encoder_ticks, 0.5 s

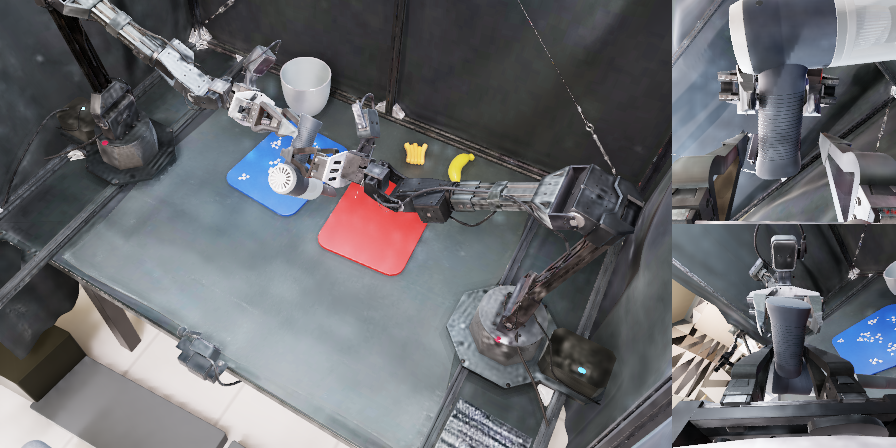R joints 1 -14 45 1 -29 43, -6 -7 278, 0 100 -6, 72 -4 -69, 38. L joints 5 -12 42 6 -32 -50, 24 -6 305, 1 -100 1, 70 0 -72, 63. Camera -613 -455 1093, 51 30 -81, 51 -86 0
2062,1889,2561,2061,1720,2533,38,2109,1915,2530,2120,1686,1480,63

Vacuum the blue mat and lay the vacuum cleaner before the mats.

2066,1880,2555,2060,1712,2526,0,2105,1946,2491,2122,1684,1485,23
